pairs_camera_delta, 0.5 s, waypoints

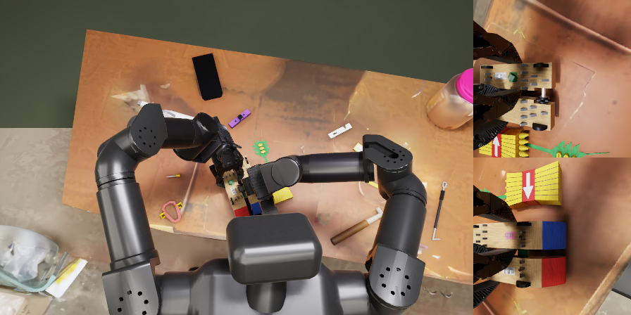R 47 91 1312, -10 8 99, -94 33 -12, 46. L -22 79 1310, 9 54 84, 93 -33 12, 46. Camera 1315, 1 -32 -95

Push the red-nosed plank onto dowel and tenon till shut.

R: position x=+0 y=+0 z=+0 rotation rx=+0.0 ry=-0.1 rz=+0.0 grip=-46 | L: position x=+1 y=+0 z=+0 rotation rx=-0.1 ry=-0.1 rz=+0.1 grip=-45
